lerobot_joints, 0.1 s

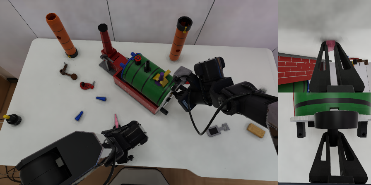R joints 22 122 -73 15 16 -24, 391 -123 136, 32 42 -85, 77 -63 -2, 15. L joints -51 133 -50 -8 31 117, 295 104 13, 56 15 -82, -26 97 0, 11. Camera 146 11 729, 39 1 -92, 4 -100 0
{"right_j1.pos": 22.1, "right_j2.pos": 121.6, "right_j3.pos": -73.4, "right_j4.pos": 14.9, "right_j5.pos": 16.3, "right_j6.pos": -24.0, "right_grip.pos": 15, "left_j1.pos": -51.1, "left_j2.pos": 132.5, "left_j3.pos": -50.2, "left_j4.pos": -8.0, "left_j5.pos": 31.1, "left_j6.pos": 117.4, "left_grip.pos": 12}

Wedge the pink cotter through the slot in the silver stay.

{"right_j1.pos": 22.1, "right_j2.pos": 121.6, "right_j3.pos": -73.4, "right_j4.pos": 14.9, "right_j5.pos": 16.3, "right_j6.pos": -24.0, "right_grip.pos": 0, "left_j1.pos": -50.7, "left_j2.pos": 130.8, "left_j3.pos": -51.4, "left_j4.pos": -5.1, "left_j5.pos": 30.8, "left_j6.pos": 116.2, "left_grip.pos": 0}
